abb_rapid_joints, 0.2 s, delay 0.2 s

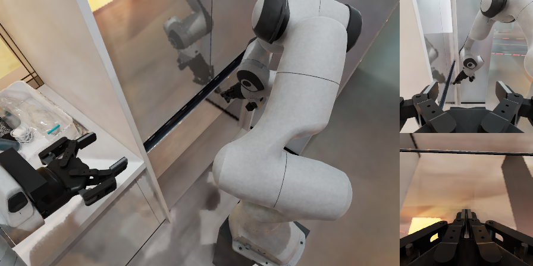R joints -69 51 15 -112 102 152 -25, 403 -686 184, 71 0 -71, -1 100 -1, 1. L joints -30 -35 4 -162 -92 122 80, 294 -87 644, 0 -97 -26, -100 0 0, 85. Camera -10 -4 1098, 34 -42 -84, -78 -62 -1
T_ROB_R: MoveAbsJ [-68.7,50.8,14.7,-112.2,101.5,152.0,-24.8], vmax, fine, tool0;
T_ROB_R: g_MoveTo 1.5;
T_ROB_L: MoveAbsJ [-30.3,-34.8,4.4,-161.7,-92.0,121.7,79.7], vmax, fine, tool0;
T_ROB_L: g_MoveTo 84.8;

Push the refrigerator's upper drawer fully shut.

T_ROB_R: MoveAbsJ [-66.9,53.8,15.0,-108.4,101.5,153.6,-22.4], vmax, fine, tool0;
T_ROB_R: g_MoveTo 0.4;
T_ROB_L: g_MoveTo 85.0;
